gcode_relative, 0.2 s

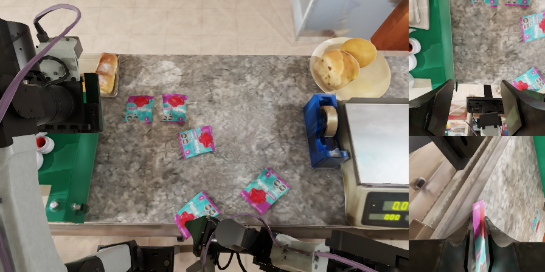R 88 84 33, 0 86 -50, 51 43 75, 13. L 275 282 330, 51 2 -86, 1 -100 -2, 63. Camera 60 40 800, 36 1 -93, 1 -100 -1

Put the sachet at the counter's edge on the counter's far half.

T1 G91 G1 X6.9 Y10.8 Z23.6 A1.7 B-0.5 C0.2 S0.0
T2 G91 G1 X0.0 Y0.0 Z0.0 A0.0 B0.0 C0.0 S64.1
